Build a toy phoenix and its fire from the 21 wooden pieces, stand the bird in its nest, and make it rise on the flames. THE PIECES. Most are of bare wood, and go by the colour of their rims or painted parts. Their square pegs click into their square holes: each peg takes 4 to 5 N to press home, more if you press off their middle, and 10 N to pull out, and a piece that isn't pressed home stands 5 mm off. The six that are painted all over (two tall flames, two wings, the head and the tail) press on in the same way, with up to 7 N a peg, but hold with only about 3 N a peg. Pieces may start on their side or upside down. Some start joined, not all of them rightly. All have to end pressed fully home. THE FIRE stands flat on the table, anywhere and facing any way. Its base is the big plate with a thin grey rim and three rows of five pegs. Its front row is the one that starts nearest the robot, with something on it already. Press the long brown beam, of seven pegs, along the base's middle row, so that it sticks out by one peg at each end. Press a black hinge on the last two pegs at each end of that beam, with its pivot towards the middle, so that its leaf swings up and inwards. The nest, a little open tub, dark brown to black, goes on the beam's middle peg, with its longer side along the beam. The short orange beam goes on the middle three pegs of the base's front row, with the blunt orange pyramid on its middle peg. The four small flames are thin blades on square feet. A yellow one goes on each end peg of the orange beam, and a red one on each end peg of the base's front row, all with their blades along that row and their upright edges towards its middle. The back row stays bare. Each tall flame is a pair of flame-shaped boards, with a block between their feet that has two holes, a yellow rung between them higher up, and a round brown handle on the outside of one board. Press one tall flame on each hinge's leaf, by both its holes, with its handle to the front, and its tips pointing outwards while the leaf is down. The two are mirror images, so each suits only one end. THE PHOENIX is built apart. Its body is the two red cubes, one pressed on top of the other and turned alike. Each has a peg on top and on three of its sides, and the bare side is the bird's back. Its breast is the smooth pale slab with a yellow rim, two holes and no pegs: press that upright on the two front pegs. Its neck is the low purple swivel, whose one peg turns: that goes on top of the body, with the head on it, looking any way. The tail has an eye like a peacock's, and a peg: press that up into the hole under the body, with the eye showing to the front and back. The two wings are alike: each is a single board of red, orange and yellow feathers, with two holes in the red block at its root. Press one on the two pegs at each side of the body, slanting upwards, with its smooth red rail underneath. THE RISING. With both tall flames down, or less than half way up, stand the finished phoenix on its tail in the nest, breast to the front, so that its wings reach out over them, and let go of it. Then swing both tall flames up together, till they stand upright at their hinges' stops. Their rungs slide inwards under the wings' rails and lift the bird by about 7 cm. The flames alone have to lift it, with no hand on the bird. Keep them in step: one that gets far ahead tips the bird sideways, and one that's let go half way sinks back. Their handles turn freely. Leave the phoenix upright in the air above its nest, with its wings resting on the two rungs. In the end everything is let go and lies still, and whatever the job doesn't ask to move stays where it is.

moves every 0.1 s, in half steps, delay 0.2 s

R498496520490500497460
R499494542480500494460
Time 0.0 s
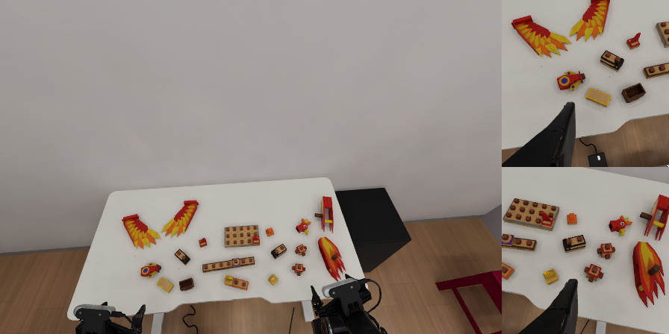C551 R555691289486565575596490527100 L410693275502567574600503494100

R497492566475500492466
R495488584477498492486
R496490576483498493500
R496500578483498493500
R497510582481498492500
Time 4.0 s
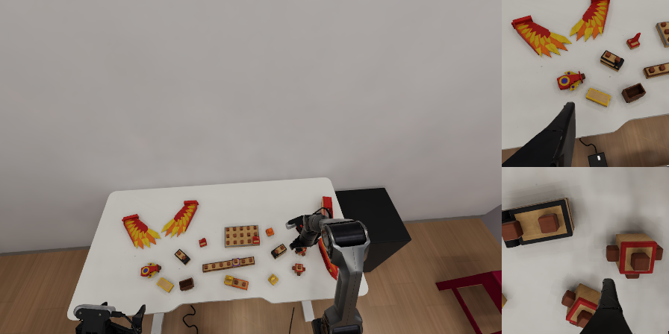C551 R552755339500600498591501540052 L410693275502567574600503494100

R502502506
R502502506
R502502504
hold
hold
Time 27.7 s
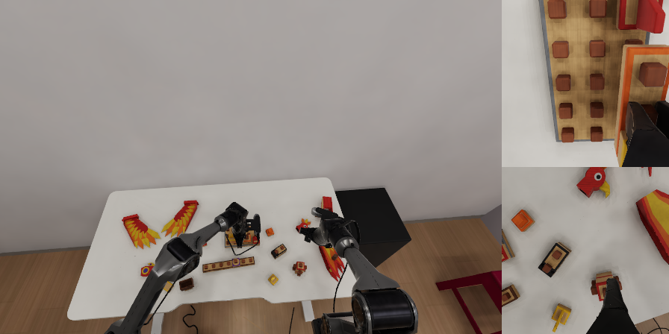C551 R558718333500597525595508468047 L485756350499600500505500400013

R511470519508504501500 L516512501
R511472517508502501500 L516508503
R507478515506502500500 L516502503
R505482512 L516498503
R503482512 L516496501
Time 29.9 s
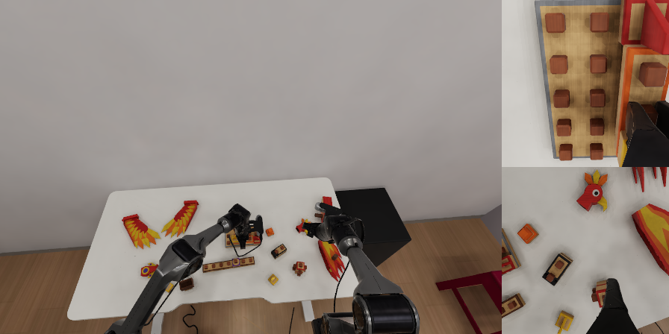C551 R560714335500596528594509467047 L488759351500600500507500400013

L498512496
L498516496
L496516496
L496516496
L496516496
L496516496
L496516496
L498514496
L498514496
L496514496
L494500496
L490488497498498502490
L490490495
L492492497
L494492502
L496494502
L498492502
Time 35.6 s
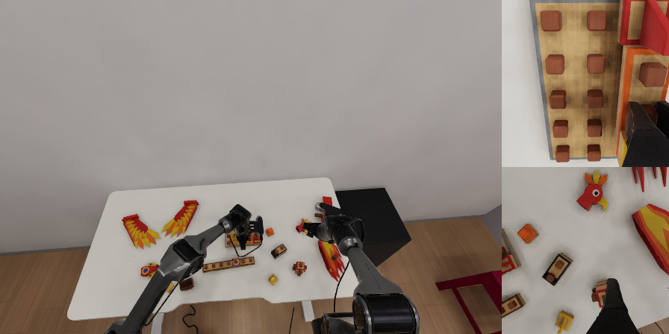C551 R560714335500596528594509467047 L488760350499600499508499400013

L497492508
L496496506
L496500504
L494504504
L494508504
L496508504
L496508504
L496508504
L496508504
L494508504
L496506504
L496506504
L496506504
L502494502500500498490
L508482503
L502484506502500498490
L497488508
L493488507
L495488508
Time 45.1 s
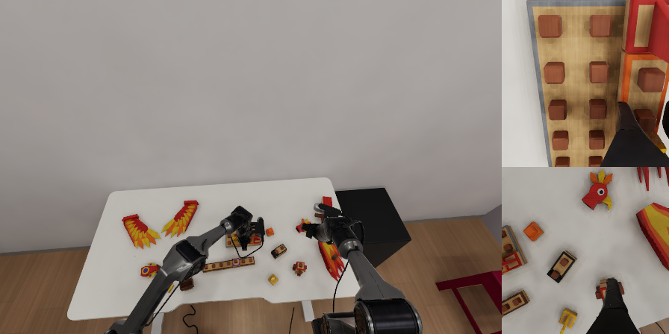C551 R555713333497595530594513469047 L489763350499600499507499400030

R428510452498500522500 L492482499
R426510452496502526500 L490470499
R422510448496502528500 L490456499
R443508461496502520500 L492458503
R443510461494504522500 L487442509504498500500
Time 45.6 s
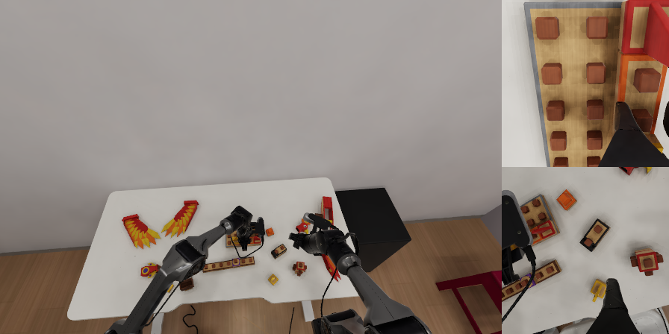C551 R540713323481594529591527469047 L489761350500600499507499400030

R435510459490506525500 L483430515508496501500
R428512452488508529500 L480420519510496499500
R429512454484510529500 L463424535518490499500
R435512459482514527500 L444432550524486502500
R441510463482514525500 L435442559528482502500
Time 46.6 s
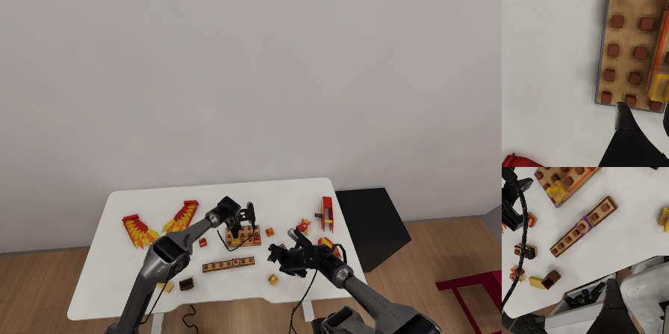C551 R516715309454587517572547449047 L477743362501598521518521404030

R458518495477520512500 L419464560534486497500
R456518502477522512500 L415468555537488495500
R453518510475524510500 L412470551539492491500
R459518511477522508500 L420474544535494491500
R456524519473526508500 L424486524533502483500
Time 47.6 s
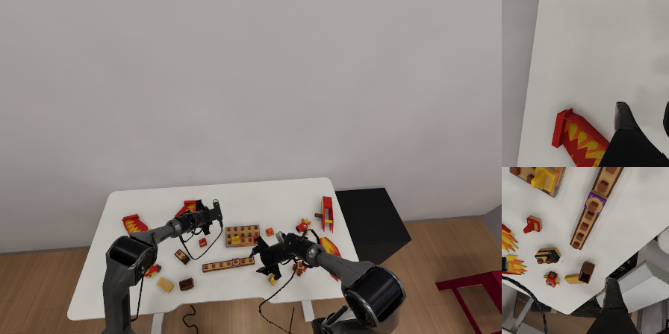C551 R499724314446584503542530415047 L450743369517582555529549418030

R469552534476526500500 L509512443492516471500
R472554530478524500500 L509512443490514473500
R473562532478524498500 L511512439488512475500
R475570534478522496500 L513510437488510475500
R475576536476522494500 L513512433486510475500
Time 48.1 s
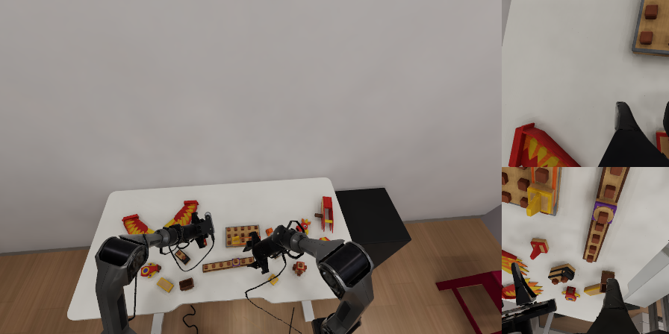C551 R493733321446584500528518406047 L452748357537580548527540412030

R476582528478520494500 L518512427482512474500
R478586522480516494500 L522514424480514474500
R483574515484512495500 L520514431480512476500
R482560505488506495500 L522518428478512478500
R480552498494502498500 L524520424474512478500
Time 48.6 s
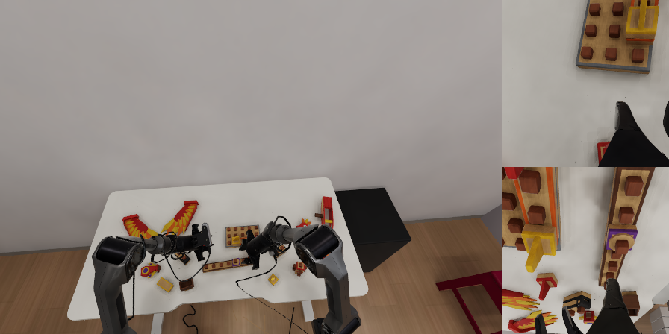C551 R488749327449586495516503401047 L457751342554577535525525406030

R482542495 L521518433478510480500
R487528493 L525522442479512484500
R493516493 L526524452481512486500
R496510494 L525524460483510489500
R499508492 L525518466487510491500
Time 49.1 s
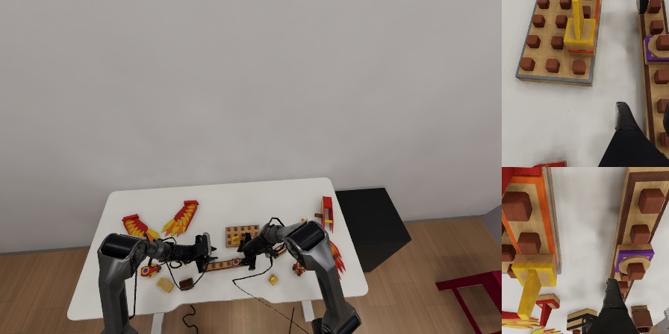C551 R485755328449586494514501401047 L461756331565573520520509402030

R499508492 L520508478493508493500
R499508492 L519506489496506496500
R499508492 L518506497
R500506496 L518508499
R500502498 L516508501
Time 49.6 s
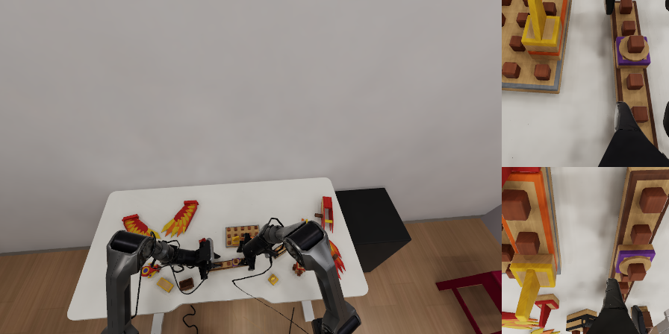C551 R485756327449586493515501401047 L465760326568572512515502401030

R502502498 L514508503498502498500
L514506505
L512504505
L508500501
L506498500
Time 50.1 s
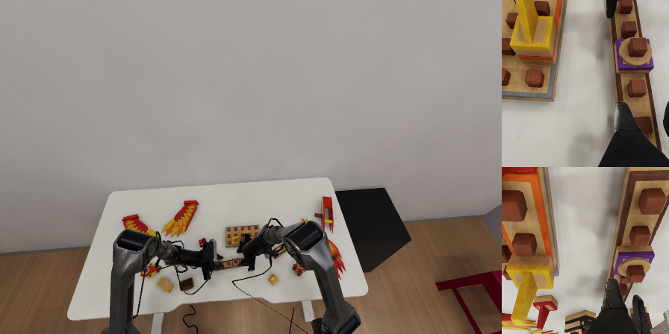C551 R485756327450586493515501401047 L468762326569572511515501401030

L504494502
L504494504
L504494504
L502494504
L502496502
hold
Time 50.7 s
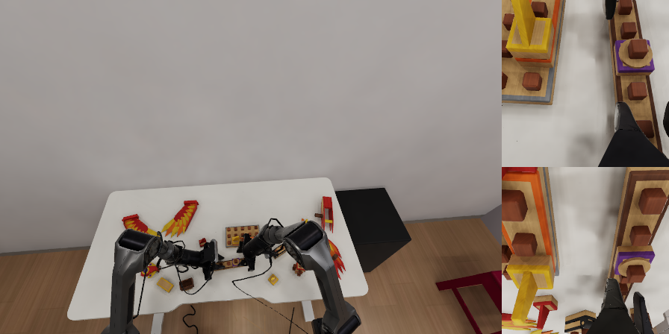C551 R485756327449586493515501401047 L468763326569572511515501401030

hold
hold
hold
R492512499 L512510501500500498522
R486522501 L522518500500500498522
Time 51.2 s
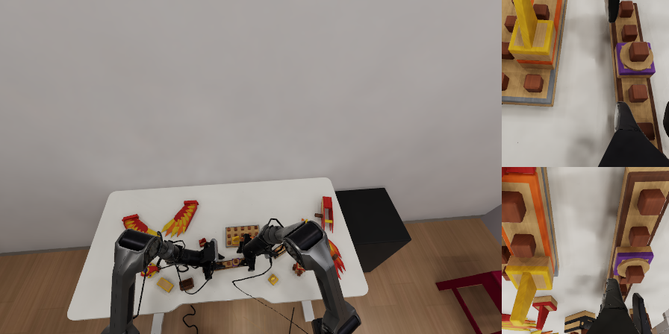C551 R485756327450586493515501401047 L469762326569571511515500401030

R482526501 L524522498500500498511
R478520504 L522522500
R477514506 L518520503
R479512508 L516516503
R481510509 L514516503
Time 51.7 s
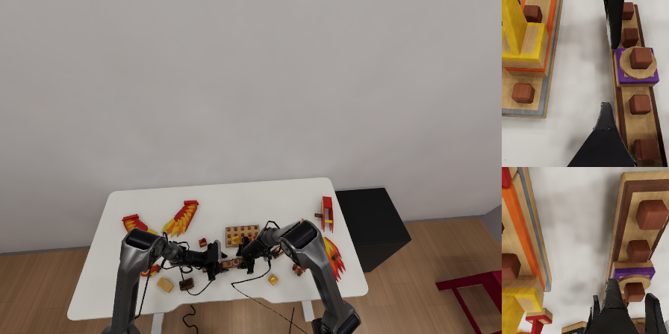C551 R484762326451587492515499401047 L473766326570571510515500401052

R483506509 L510512503
R483504509 L510512501
R483506507 L510512501
R483506507 L510512501
R485504507 L506510500
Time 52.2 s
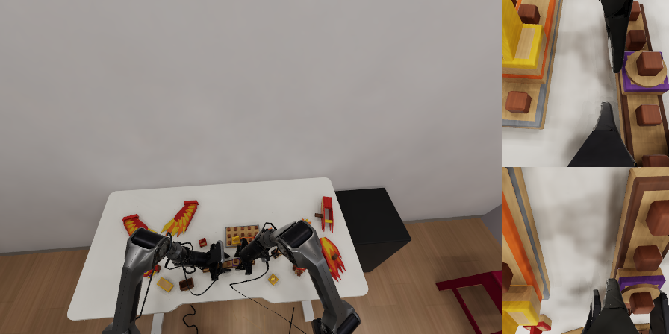C551 R482764326451587492514499401047 L475768326570571510515500401052

R487498509 L504506500
R489496509 L502504500
R489494509
R491494507
R491494507
R494496506
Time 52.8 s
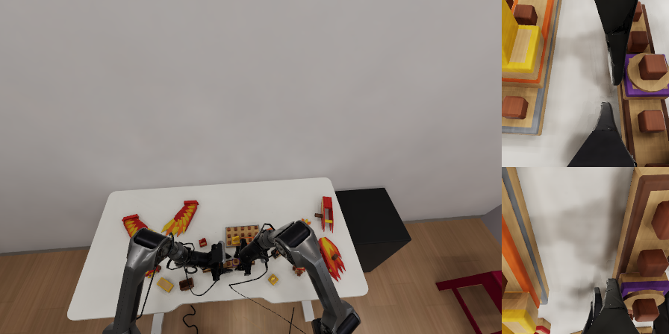C551 R481765326450587492515500401047 L476768327570571510515500401052

R496498504
R498498504
hold
hold
hold
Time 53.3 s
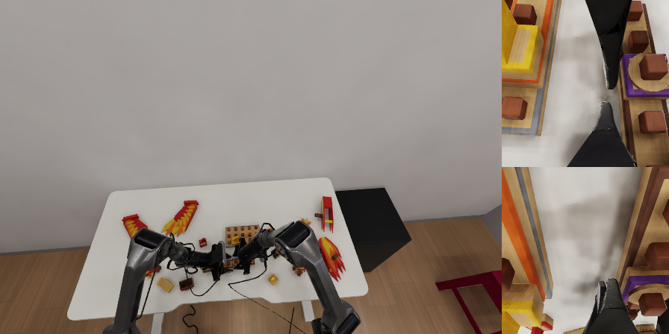C551 R480765327450586493515501401047 L476769327570571511515500401052

hold
R500500498498500498460 L498500500500500502460
R500500500498500498460 L498500500500500502460
R500500498498500500468 L498500500500500500463
R500500498500500500471 L498502500500500500470
R500500498500500500471 L498500500500500500470
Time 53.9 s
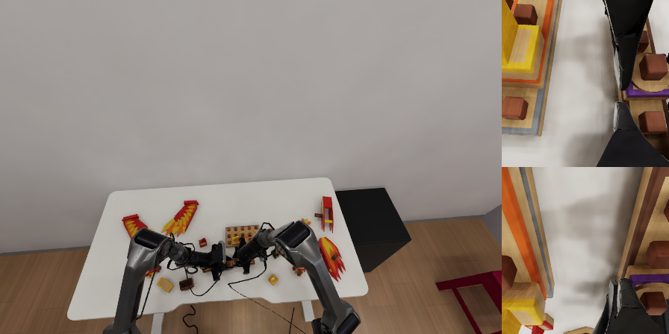C551 R480765327450586493515501401030 L476769327570571511515500401031

R500500498500500500471 L498500500500500500470
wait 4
R494490502500500504490 L485518491497502510490
R488482503 L475530484495502516490
R484478505499500508490 L468538479494502520490
R482474505499500510490 L462544477492500521490
R477470506501498510490 L458550475492502525490
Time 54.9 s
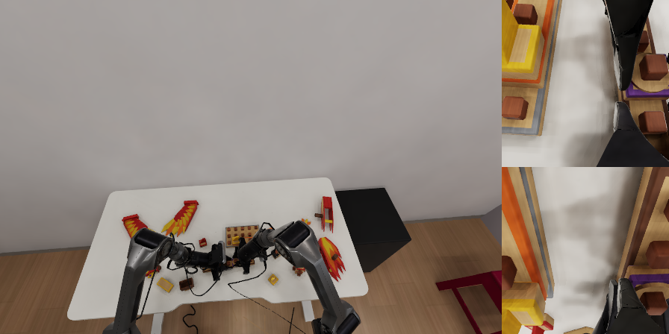C551 R480765327450586493515500401030 L476769327570571511515500401031

R477468506499500510490 L456552474492502527490
R475466506499500512490 L452556472490500527490
R473464508501498512490 L448560470490500529490
R473464508501498512490 L448562470489500531490
R471462508501500514490 L444566467489500533490
R469458508501500514490 L441568465487502533490
R469460508501496514490 L443568465487502533490
R471460508499494512490 L443568465487500533490
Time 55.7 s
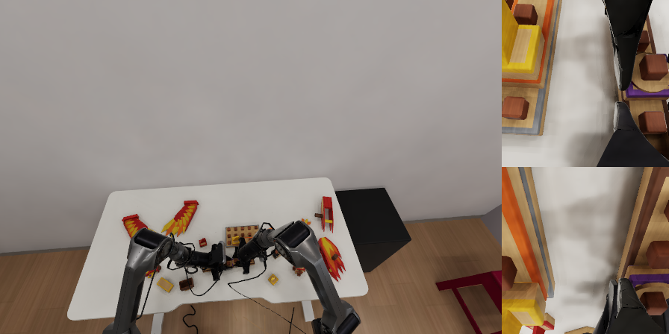C551 R480765327450586493514501401030 L476769327569571511514501401031

R469460506499494512490 L443568465487500533490
R469460506499492514490 L443568465487500533490
R469460506501492514490 L443568465487500533490
R469460506501490514490 L443568465487500533490
R469460506501488514490 L443568465487500533490
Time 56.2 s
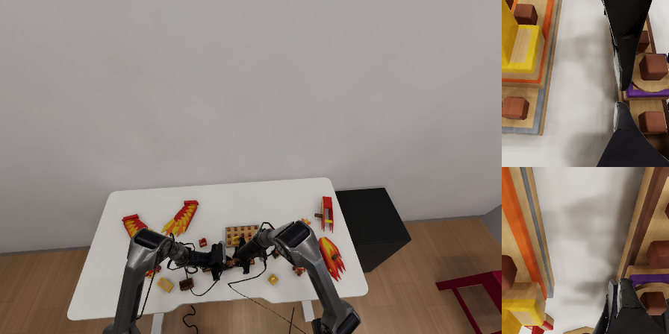C551 R480765327450586492515500401030 L476769327569571511514501401031

R472462504501488512490 L443568465487500533490
R472462504501486512490 L443568465487500533490
R472462502503486512490 L443568465487502533490
R472462502503486512490 L445568465487502533490
R472462502503488512490 L445568465489502531490
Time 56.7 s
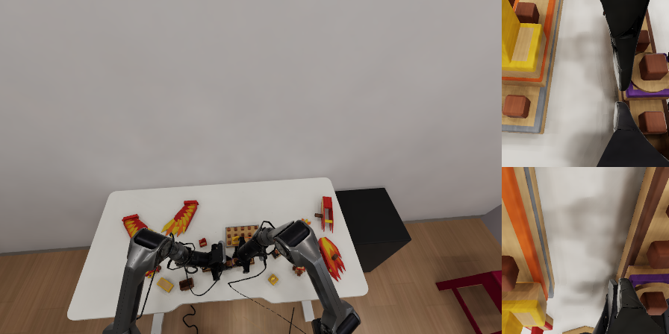C551 R480765327450586490516498401030 L475769327569572511515501401031

R472462502503488512490 L445568465489502531490
R474464500503488512490 L445568463489504531490
R476466498503490510490 L445568461489504531490
R478470496503490510490 L447570460487504531490
R480474494501492508490 L447570458487506531490
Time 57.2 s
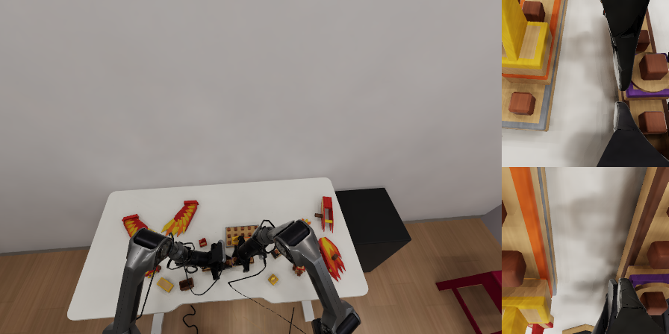C551 R479764328449585490518499402030 L475768328569572512516501401031

R481476492501492508490 L447572458487506533490
R483478493502494506490 L447572456487506533490
R485482491500494506490 L447574456487506533490
R485484489500494506490 L448576454487506533490
R483484489500494506490 L448576454487506533490
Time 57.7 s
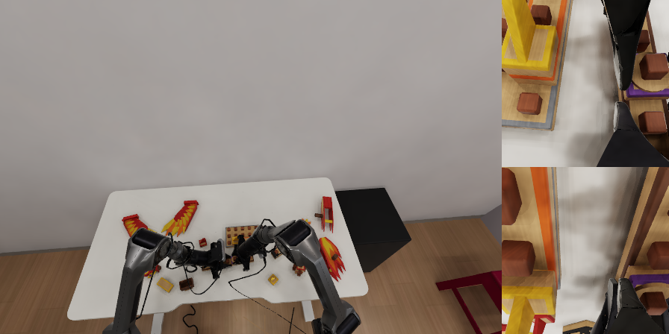C551 R479763329448585490519500402030 L475768329569571513517501401031

R483484489500494506490 L448576454487506533490
R487486493500498504490 L446578452487506533490
R488488497502500504490 L446580450487506535490
R490488499502502504490 L444582449485506535490
R492488501502504502490 L442582449485506535490
R492490499502506502490 L442582447485506537490
R494490500502508502490 L442582447485506537490
R494490502500510502490 L442582447485508537490
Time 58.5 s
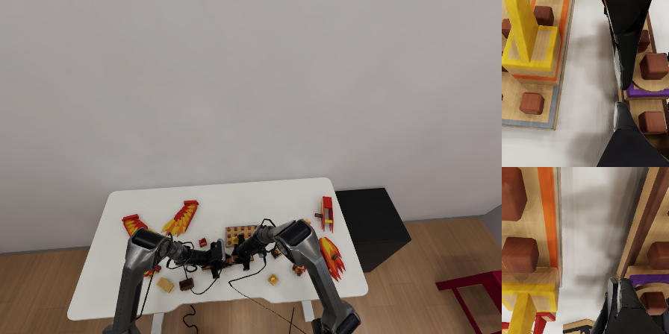C551 R479763329448585491519501402030 L475767329569571513517501402031

R494490500500510502490 L442584447485506537490
R494492500498512502490 L442584447485506537490
R494492502498514500490 L442584447485506537490
R494492502498514500490 L442584447483506537490
R494492502498516502490 L442584447483504537490
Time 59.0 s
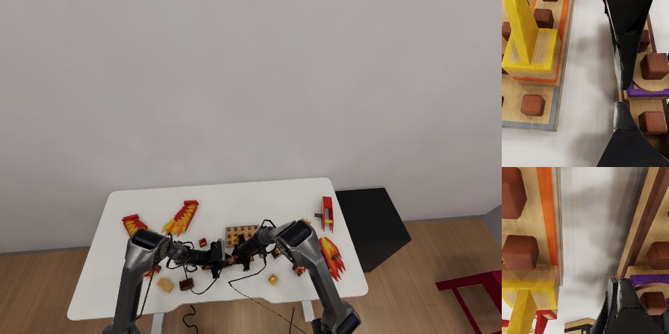C551 R479763329448585493518503402030 L475767329569571513517502401031

R500500500500500500490 L500500500500500500490
R500500500500500500490 L500500500500500500490
R508526495499504492490 L496508496
R512538497497510490490 L493510491
R514544497495512488490 L497510488
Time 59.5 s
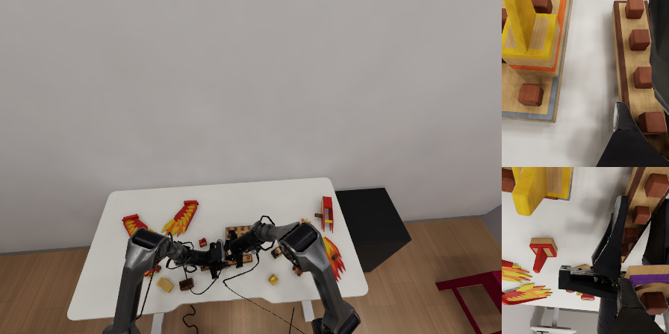C551 R469748328436576491525509404030 L473769329567573514517502402031

R514546497495512488490 L499510486496502504490
R516548497495512488490 L499510486496502504490
R516548495495512488490 L501512486496502504490
R516548495495512488490 L501512486496502504490
R516548495493512485490 L501512486496502506490
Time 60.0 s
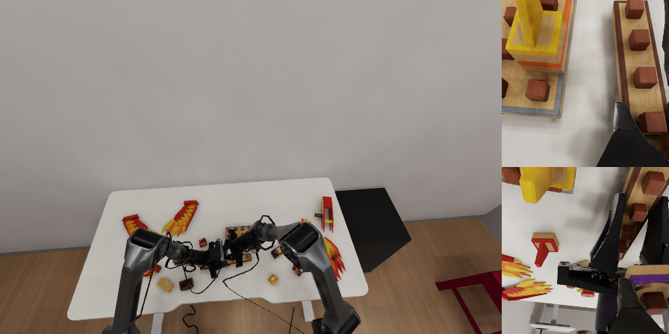C551 R469747328436576491526510404030 L472769330567573514517503402031

R516548495493512485490 L501512484496502506490
R516548495493512485490 L501512484496502506490
R516550495495512486490 L501512484496502506490
R516550495495512486490 L501512484496502506490
R516550495495512486490 L501512484496502506490
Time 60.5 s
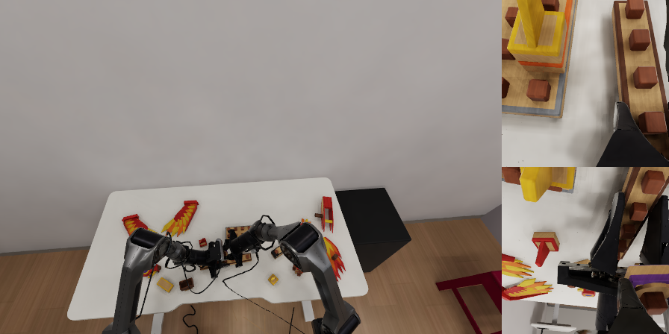C551 R469747328436576491525510404030 L472769330567573514518503402031

R524556498495512484490 L499512484496502506490
R530562500495512482490 L497512484496502506490
R534564501498512480490 L497514484496502506490
R538568503498514478490 L495514484495502508490
R542572503498514476490 L495514484495502508490
R546574506498516476490 L495512484495502508490
R548578508498516474490 L495512484496502506490
R548578508498518474490 L493512483496502506490
R548578508498518476490 L495512484496502506490
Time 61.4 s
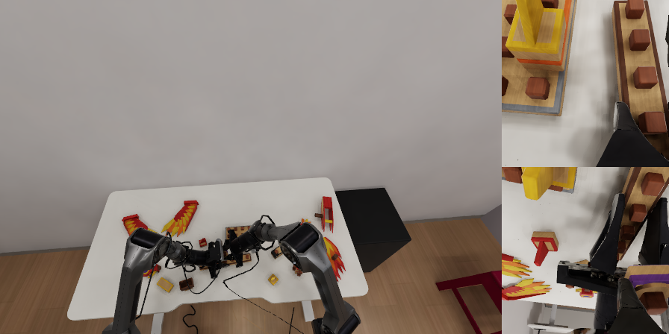C551 R469747328436576491527511404031 L472769330567573514518503402031

R548578508496518476490 L495512484496502506490
R548578508496518476490 L495512486496500506490
R546576508494520475490 L495512486496500506490
R546576508494520475490 L495512486496502506490
R546574508496520478490 L497510488498502506490
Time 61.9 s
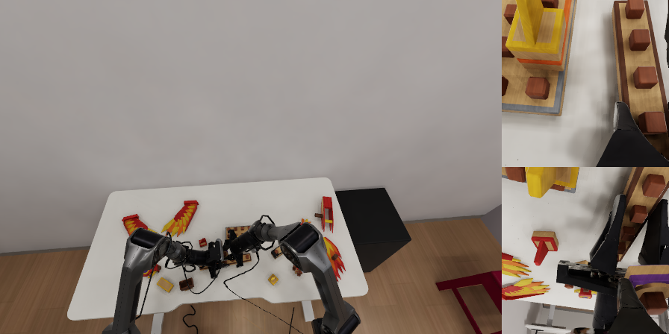C551 R469747328437577491528512405031 L472769330567573514518503402031

R545564514500518480490 L499508490
R539548519501514484490 L499506490
R524526522505512490490 L499506490
R515512519504508494490 L499506492
R509504515502506496490 L499506492
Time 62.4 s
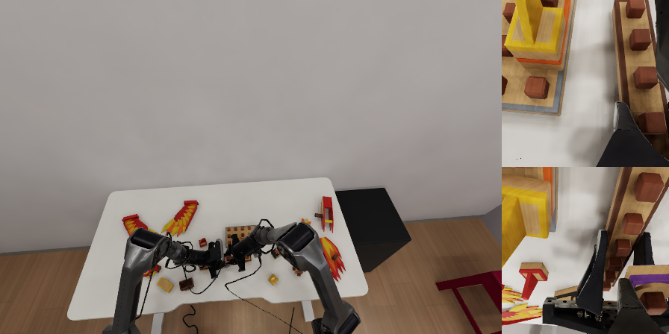C551 R473756327443582492524507403031 L472769329566574514518503402031

R505502508 L499506492
L499506490
L497506492
L497506492
L499506492
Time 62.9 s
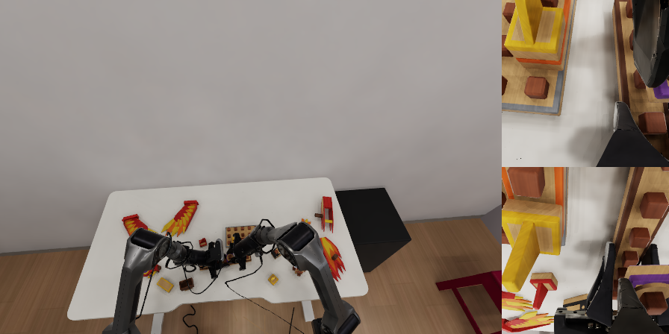C551 R474756328444583494521507402031 L472769329566574514518503402031

L502498500500500498490
L503490510502498496490
L503492508
L501494508
L501494508
L501494508
L501494508
L501494508
L502494506
L500496504
L500496504
L500496504
L500496504
L500496504
L500496504
L500496502
hold
L500496502
L502496504
L500498504
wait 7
L508498497500502496490
L513498493498502494490
L517500489498504494490
L515502489498504494490
L517504485498504494490
L521504484498506494490
